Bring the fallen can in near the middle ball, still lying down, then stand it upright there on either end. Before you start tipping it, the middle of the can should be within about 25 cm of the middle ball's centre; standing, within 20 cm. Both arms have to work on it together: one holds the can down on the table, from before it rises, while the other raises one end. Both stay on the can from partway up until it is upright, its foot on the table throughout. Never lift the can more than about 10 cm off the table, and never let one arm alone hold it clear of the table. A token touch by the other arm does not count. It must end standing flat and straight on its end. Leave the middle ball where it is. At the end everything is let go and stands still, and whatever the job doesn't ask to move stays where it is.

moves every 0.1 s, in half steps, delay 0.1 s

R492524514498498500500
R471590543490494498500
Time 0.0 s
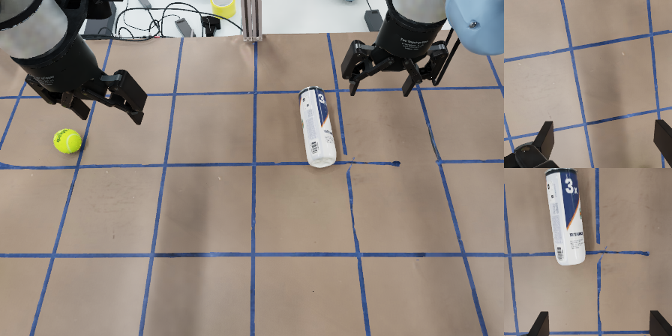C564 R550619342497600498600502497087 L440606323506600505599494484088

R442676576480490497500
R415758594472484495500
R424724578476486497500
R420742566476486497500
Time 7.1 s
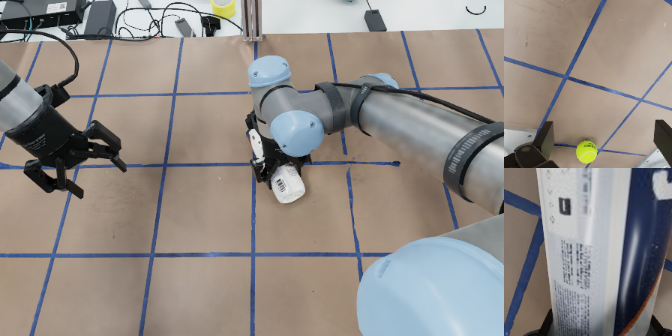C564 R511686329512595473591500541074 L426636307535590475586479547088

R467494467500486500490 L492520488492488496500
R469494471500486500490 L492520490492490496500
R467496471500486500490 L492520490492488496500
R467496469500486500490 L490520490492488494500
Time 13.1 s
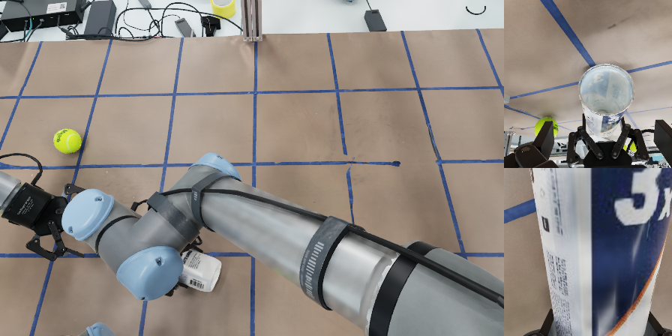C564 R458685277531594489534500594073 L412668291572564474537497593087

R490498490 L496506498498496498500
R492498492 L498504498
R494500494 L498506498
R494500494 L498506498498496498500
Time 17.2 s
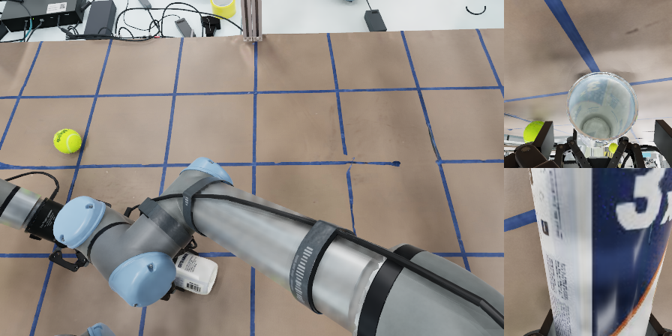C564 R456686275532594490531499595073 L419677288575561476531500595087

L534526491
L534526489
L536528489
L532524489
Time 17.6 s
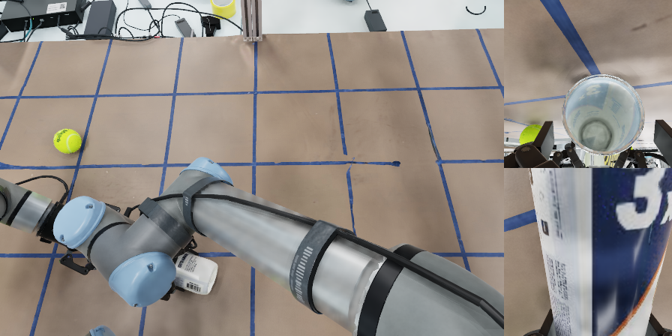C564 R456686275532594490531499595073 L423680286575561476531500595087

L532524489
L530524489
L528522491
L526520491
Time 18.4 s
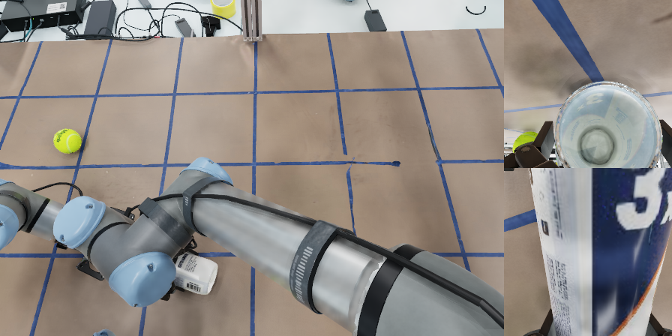C564 R456686275532594490531499595073 L429685284575561476531500595087

L506504498500500500460
L504502500500500500460
L502502500500500500460
hold
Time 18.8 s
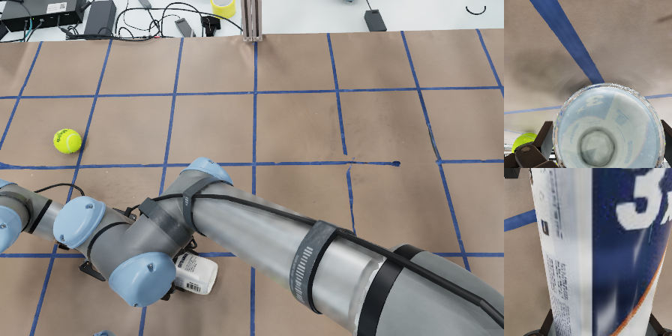C564 R456686275532594490531499595073 L430686284575561476531500595082

L502500500500500500460
L498498498500500500460
L500498498500500500460
L500498498500500500460
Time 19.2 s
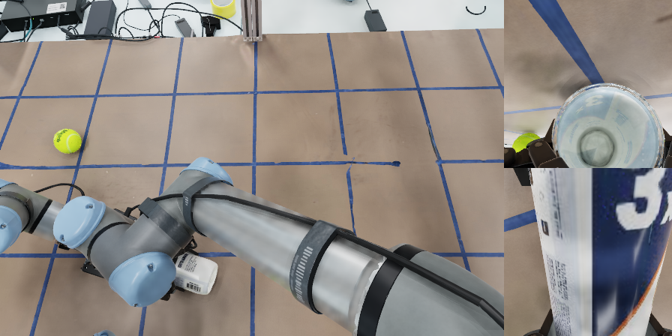C564 R456686275532594490531499595073 L430686284575561476531500595075

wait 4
R500502498500498502490 L500494496500498504490
R502502498500498506490 L500492494502498506490
R502500496502494514490 L502482490504496514490
R504498494505492522490 L502472486507494522490
R504498494507490526490 L503466482507492526490
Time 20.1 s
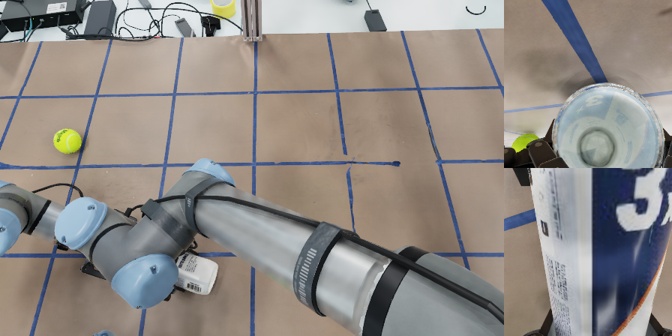C564 R456685275530595491530500595074 L430685284574564477530500595075

R506496492507490530490 L505462480507490530490
R506496492509490532490 L507460480507490532490
R508494492507490532490 L509458480509490532490
R506496492507492524490 L510468484507492524490
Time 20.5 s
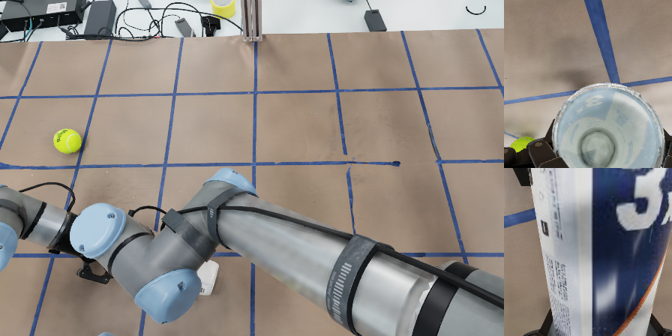C564 R457684275519598495526500597074 L430681282566573482526500597075

R508496492505492524490 L512468484507492524490
R508496492505492524490 L514466484507492524490
R508494492505490526490 L515464482507490526490
R508496492505492522490 L514468484505492522490
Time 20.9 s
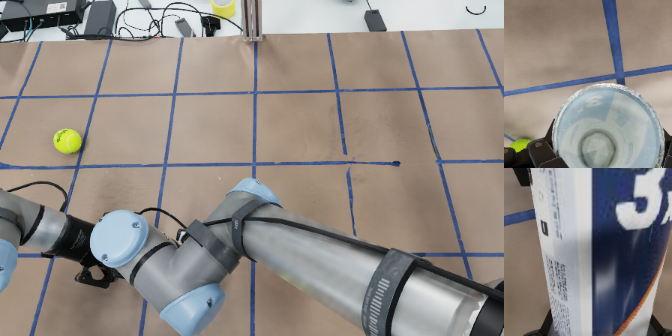C564 R457683274508600498522500597074 L431676280558580486523500597075

R508496492505492524490 L516468484505492524490
R510496492505492524490 L518468483505492524490
R510494492505492526490 L519466481505490526490
R510496494503492522490 L518470483505492522490
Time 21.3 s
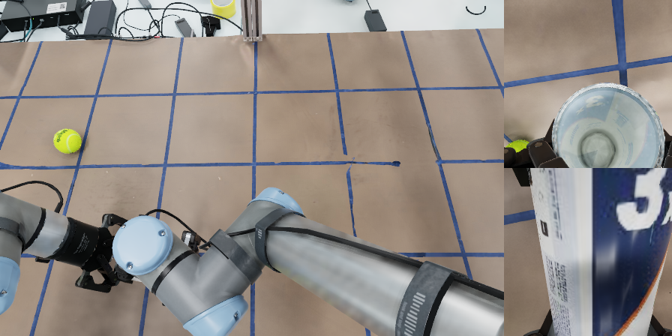C564 R458682273498600501519499598074 L433673278550586490519500598075

R510496492503492524490 L520470483505492524490
R510496492503492524490 L522468483503492524490
R512494492503490526490 L526466483503490526490
R510496494503492524490 L524470485503492522490
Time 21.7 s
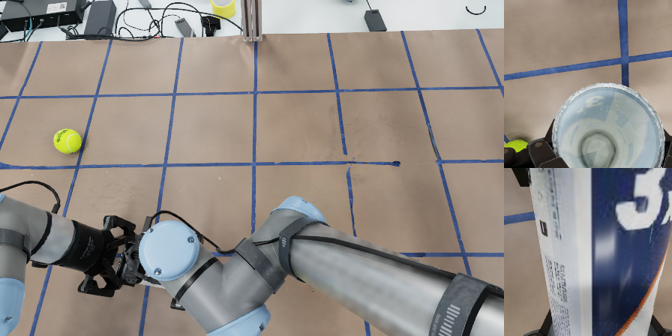C564 R459681273488599503516499599074 L435669277541591494516500599075

R512494494501492524490 L526470485503492524490
R512494494501492526490 L528470485503492524490
R512494494501490526490 L530468483503492526490
R512496494503492524490 L526472485503492522490
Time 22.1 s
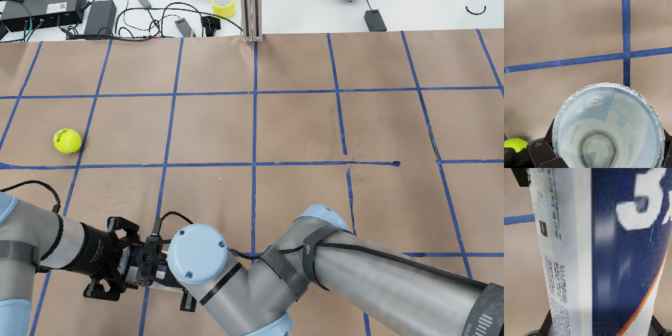C564 R460680272477597503512500599074 L437665275531595496512500599075

R512496494503492524490 L528472485503492524490
R512496494503492526490 L530472485503492524490
R514494494501490526490 L532472485503490526490
R512496494501492522490 L530476487503492522490
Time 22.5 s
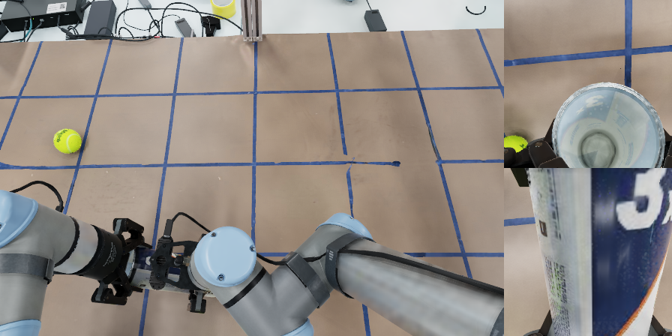C564 R461680272467594503509500600074 L440662274521598498508500600075

R514496494501492524490 L532476489503492524490
R514496496501492524490 L534476489501492524490
R514496496501490528490 L536474489501492528490
R512496496501492524490 L532478491501492522490
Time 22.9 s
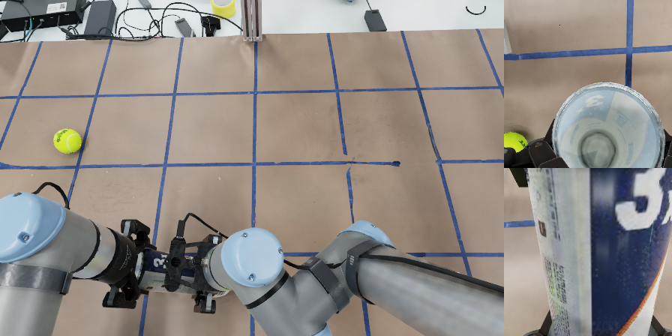C564 R463679271457590503505500600074 L444659272511599500505500600075

R514496496501492524490 L534480491501492524490
R514496496499492524490 L534480491501492524490
R516496496499490526490 L538478491501492526490
R514498496499492522490 L532482491501492524490
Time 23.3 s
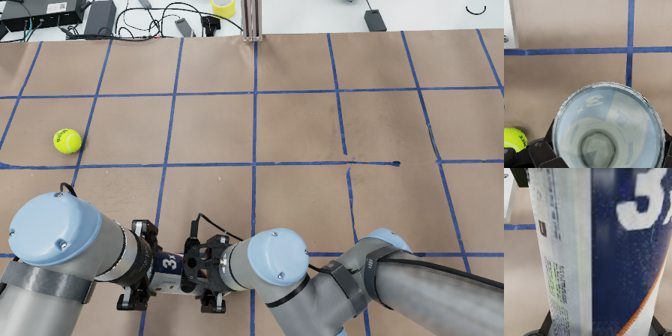C564 R464678271448585501502500600074 L447656271500600500501500600075

R514498496499492524490 L534482493499492524490
R514498496499492526490 L536484493499492526490
R514498498499492528490 L538482493499492528490
R512498498499492524490 L534486495499492524490
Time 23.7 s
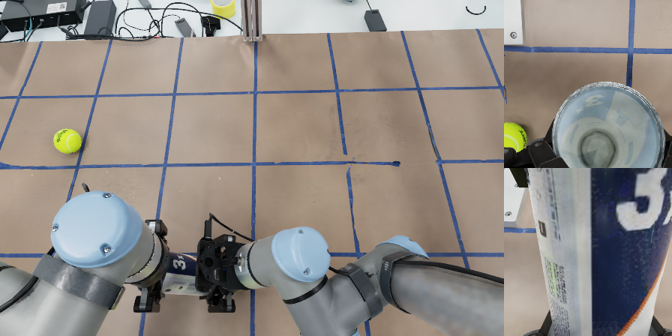C564 R466678271439579499498500600074 L451654271490599500498500600075

R514498498499492524490 L536486495499492524490
R514498498497492524490 L538486495499492526490
R516498498497490526490 L542486497499490526490
R514498498497492522490 L536488497499492524490
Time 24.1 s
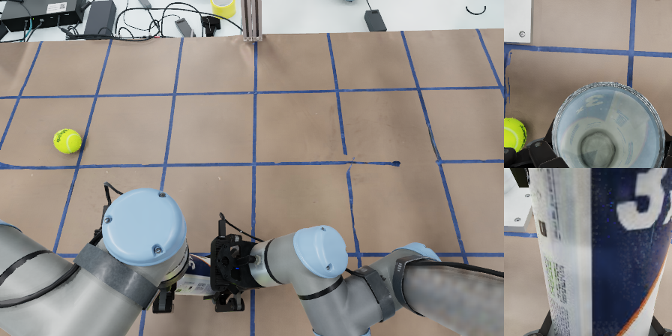C564 R467677271431572496494500600074 L456652270479598499494500600075

R514500498497492524490 L538488497497492524490
R514500500497492526490 L538490499497492526490
R514500500497492528490 L540490499497492526490
R512500500497492524490 L534492499497492524490
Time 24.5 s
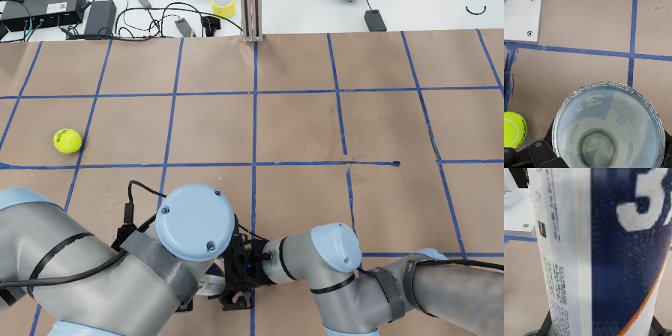C564 R469677271424564493491500600074 L460651270469595497491500600075

R512500500497492522490 L534492501497492522490
R512500500497492522490 L534494501497492522490
R512500500497492520490 L534494501497494522490
R512500500497494520490 L532496501497494520490
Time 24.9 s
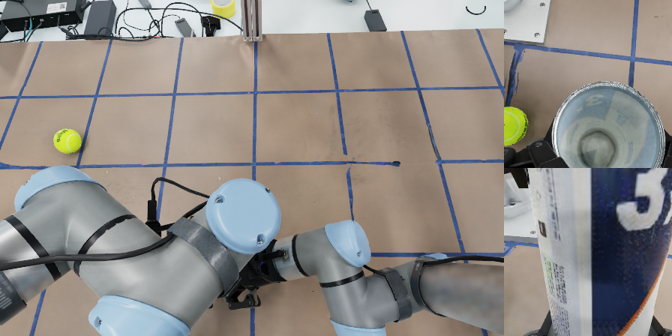C564 R470677271418556489487500599074 L464650270460592495487500599075

R512500500497494518490 L530496501497494518490
R510500502497494518490 L526496503497494518490
R510500502496496516490 L524498503496496516490
R508500502496496514490 L522498503498496516490
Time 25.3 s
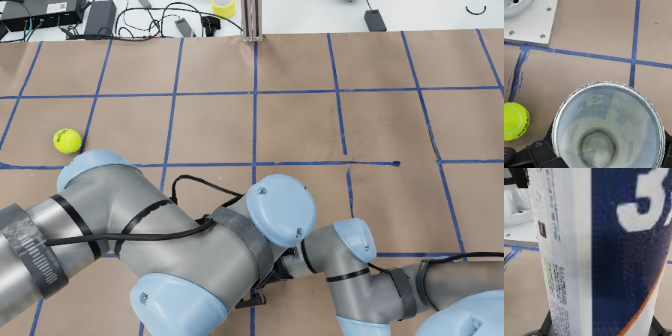C564 R471677271414549486484500599074 L468649270452588492484500599075

R508502502498496514490 L520498503498496514490
R506502502498496512490 L518498503498496512490
R506500502498496510490 L516498504498496510490
R506500502498498510490 L514498504498496510490
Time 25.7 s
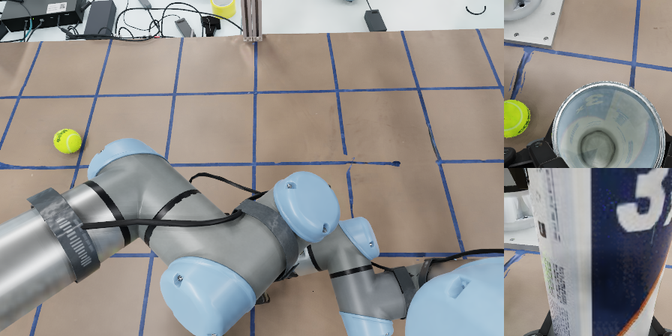C564 R472677271412544484483500598074 L471649271448585491483500598075

R506500502498498508490 L512498502498498508490
R506500502498498508490 L512498502498498508490
R504500502498498508490 L510498502498498508490
R504500502498498506490 L508498502498498506490
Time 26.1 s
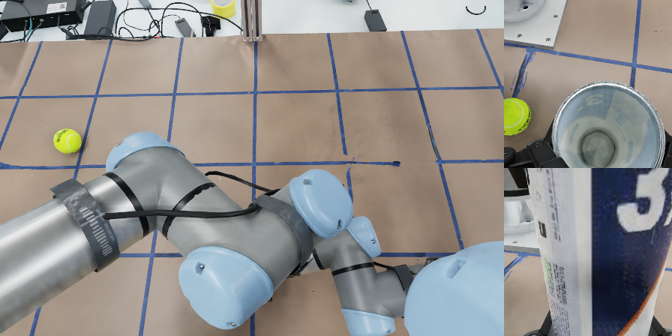C564 R473677271410541483481500598074 L472649271445583490481500598075

L508498502498498506490
R504500502498498504490 L506498502
L506498502500498506490
R502500502500498504490 L506498502
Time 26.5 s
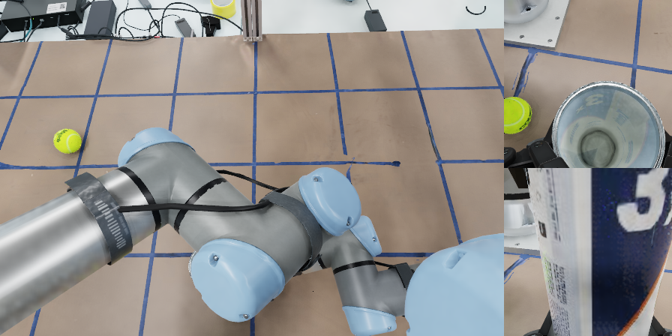C564 R473677271409538482480500598074 L473649271443582488481500598075

R502500502500498504490 L506498502500498506490
R502500502500500504490 L508498502
R502500502498500506490 L508498502498498506490
R502502500 L508498502498498506490
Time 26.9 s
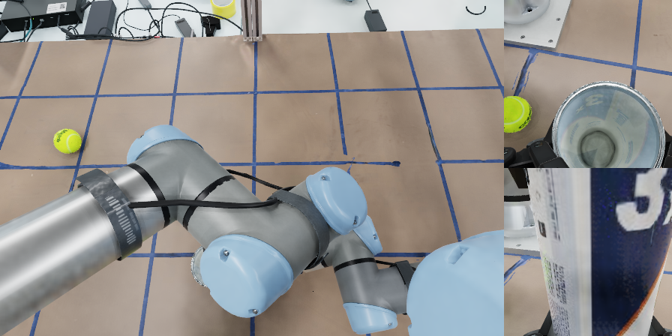C564 R473677271409537481480500598074 L474649271442580488480500598075

R502502500498498506490 L508500502498498506490
L506500502
L504498502
L502498500
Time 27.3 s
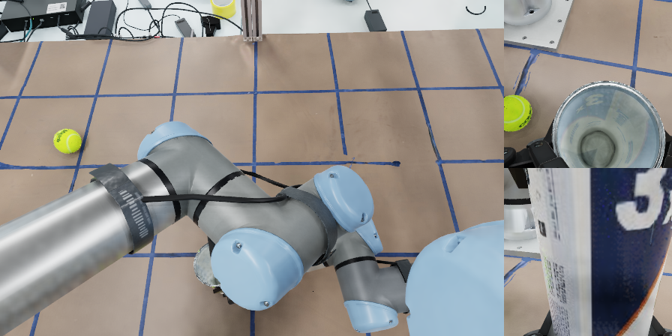C564 R474677272408534481479500598074 L475649272440579487479500598075

hold
hold
hold
hold
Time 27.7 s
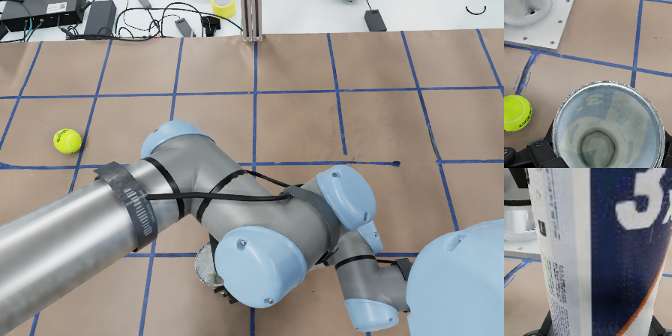C564 R474677272408533480479500598074 L475649272439579487479500598075

hold
R500502500500500498514 L500500500500500500514
R500502500500500498514 L500500500500500500513
R502502500500500498514 L500500500500500500513
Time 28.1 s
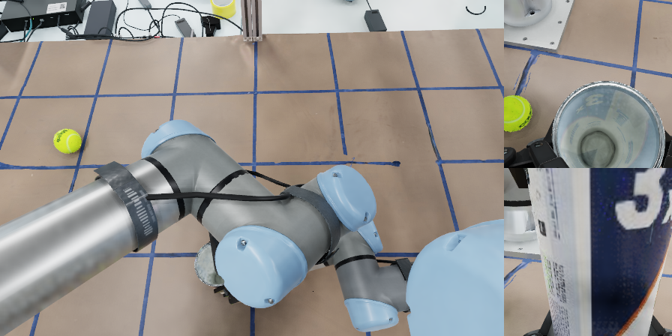C564 R474677272408533480479500598074 L475649272439578487479500598075

R502502500500500498514 L500500500500500500513
R500502500500500498512 L500500500500500500512
R500500498
hold
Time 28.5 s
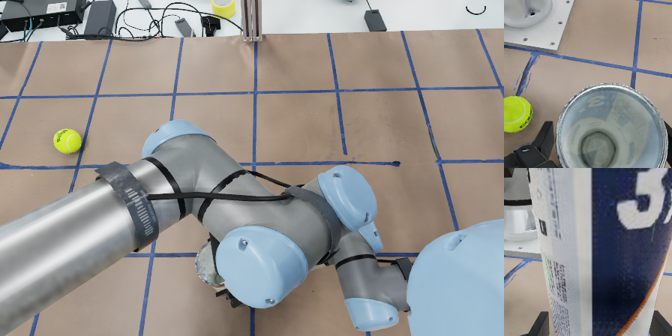C564 R474677272408534480479501598087 L475649272439578487479500598088

hold
hold
hold
hold
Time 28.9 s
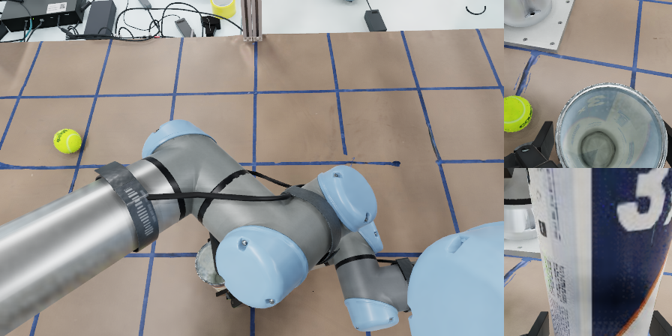C564 R474677272408534480479500598087 L475649272439578487479500598088

hold
R508496502 L506494502
R516494504 L510486502
R526490507 L518476503
R536488511 L524468503
R542486511 L528464503
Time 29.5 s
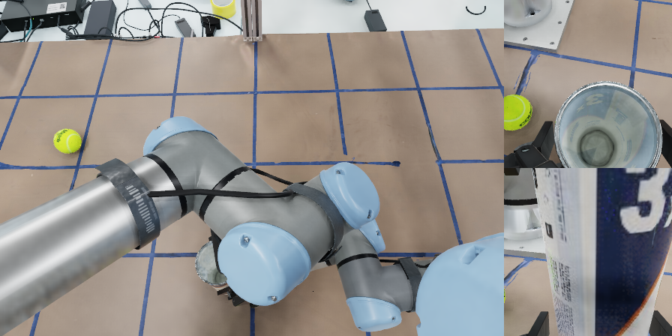C564 R475676272408534480479500598087 L476648272439578487479500598088

R538486511 L526466503
R540484509 L526466503
R538482509 L526464503
R540480511 L526462503
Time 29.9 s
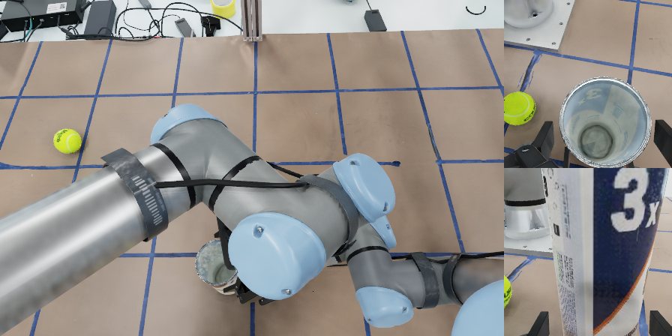C564 R480675273408534480479500598087 L479644273439578487479500598088

R540480511 L526462503
R530484509 L520470501
R528482509 L520468501
R526478509 L518464501
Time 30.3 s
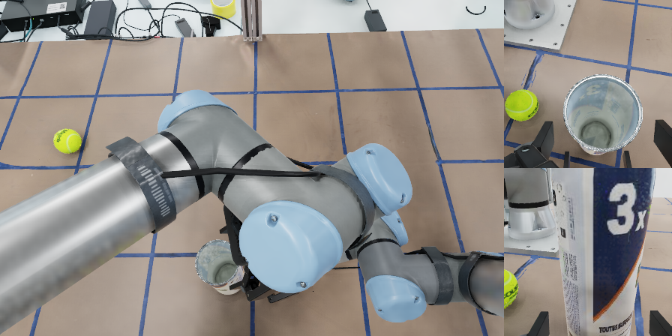C564 R484672273408534480479501598087 L482640274439578487479500598088

R528474509 L520460501
R528472509 L520458501
R524466507 L516454502
R520462507 L512452500
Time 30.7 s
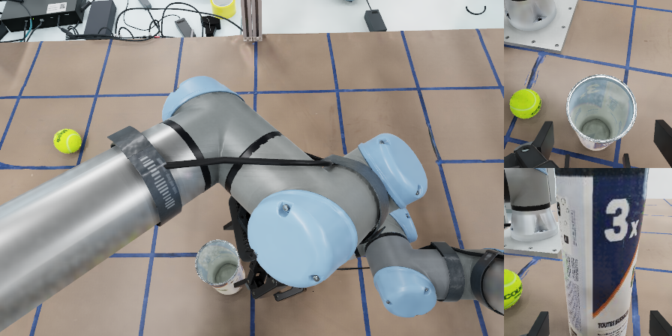C564 R487670274408534480479501598087 L484635274439578487479500598088

R514458506 L510452500
R512458506 L508452500
R508468504 L506464498
R506478504 L504474498
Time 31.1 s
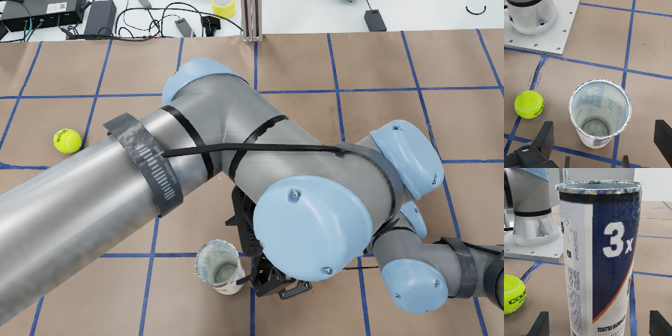C564 R489665274408534480479501598087 L485630274439578487479500598088

R504486504 L502484498
R502492504 L502490498
R502496504 L502494498
R502498504 L502496498
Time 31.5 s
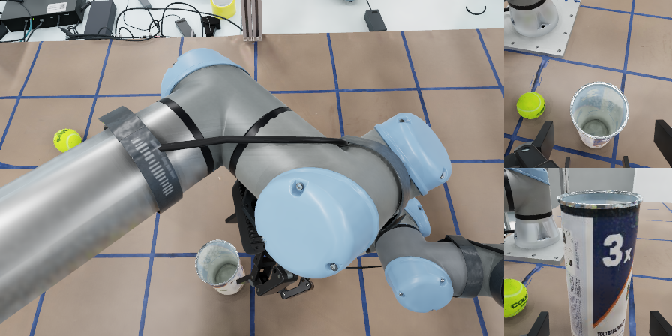C564 R490663274408534480479501598087 L486628274439578487479500598088

hold
hold
hold
hold
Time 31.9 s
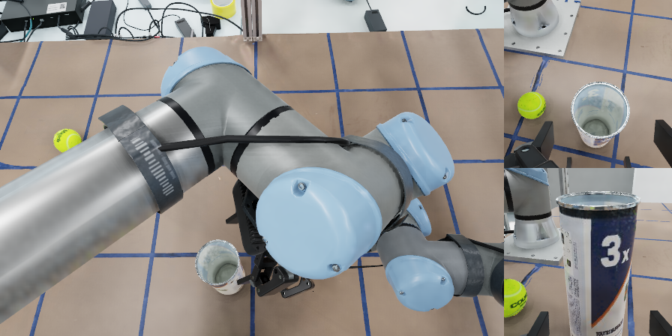C564 R490663275408534480479500598087 L486627274439578487479500598088

hold
hold
hold
hold
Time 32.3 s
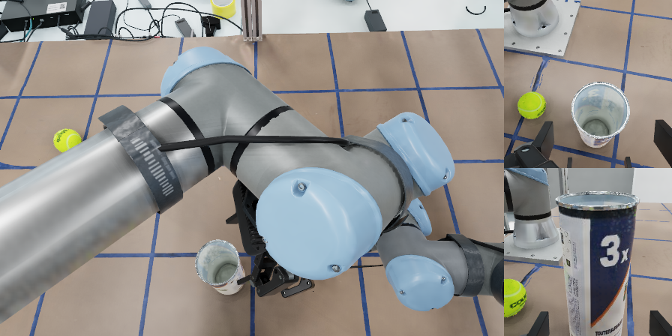C564 R490663275408534480479500598087 L486627274439578487479500598088

hold
hold
hold
hold
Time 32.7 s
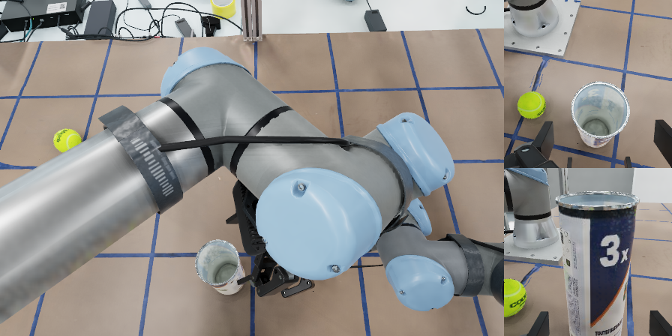C564 R490663275408534480479500598087 L486627274439578487479500598088

hold
hold
hold
hold
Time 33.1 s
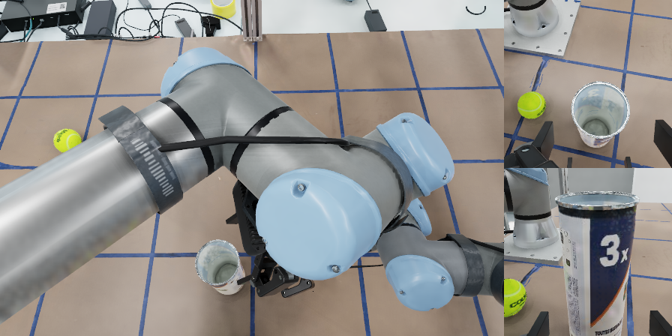C564 R490663275408534480479500598087 L486627274439578487479500598088

done
